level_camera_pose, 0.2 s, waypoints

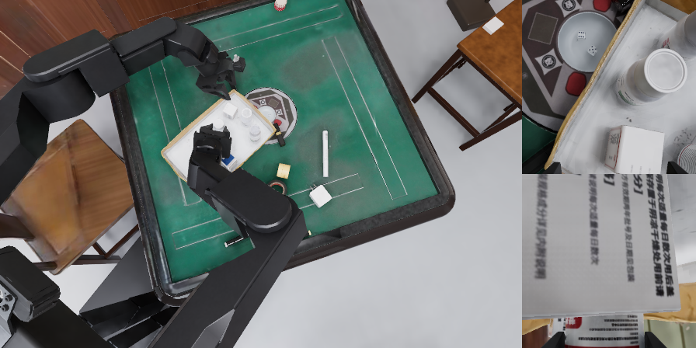R -136 861 369, 9 56 82, -98 -9 17, 36. L -98 795 458, 45 87 -20, -28 -7 -96, 50. Camera 926, -1 97 26, 100 1 0
R466715342509556582402491517036 L475699364545587480472493404050

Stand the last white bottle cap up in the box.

R467717343511557582402490520031
